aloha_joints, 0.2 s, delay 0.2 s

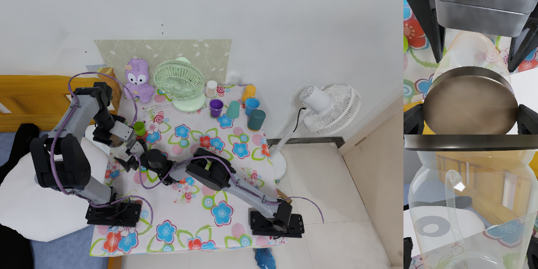R joints 69 157 98 60 0 0, 247 326 68, 37 93 1, 93 -37 0, 89. L joints 6 87 71 -74 0 110, 258 339 155, 1 1 -100, -97 24 -1, 71. Camera -175 -13 909, 53 1 -85, 6 -100 3
[0.113, 1.517, 1.236, -1.284, -0.003, 1.926, 0.79, 1.201, 2.747, 1.713, 1.042, 0.007, -0.003, 0.99]

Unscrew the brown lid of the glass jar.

[0.116, 1.512, 1.219, -1.280, 0.001, 1.944, 0.34, 1.206, 2.757, 1.725, 1.013, 0.012, 0.000, 1.00]
